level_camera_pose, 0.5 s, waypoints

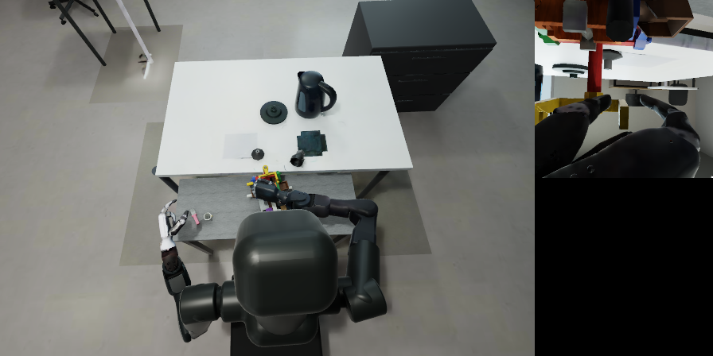R -48 994 417, -26 40 88, -95 4 -30, 30, tips -1 99 167, -3 151 182, -10 98 117, -31 99 119, -48 100 120. L -359 932 282, 69 -2 73, -67 -42 62, 52, tips -7 103 160, -6 177 167, 8 110 110, 33 113 109, 41 114 111. Camera 1092, -1 92 40, 100 2 0
R488748354474540588405504470030t500500500i500500500m500500500r500500500l500500500 L410733320569498573433458562052t500500500i500500500m500500500r500500500l500500500

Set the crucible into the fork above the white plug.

R488747353473539588405502470037 L410733320569498573433459562050t500499500i500501500
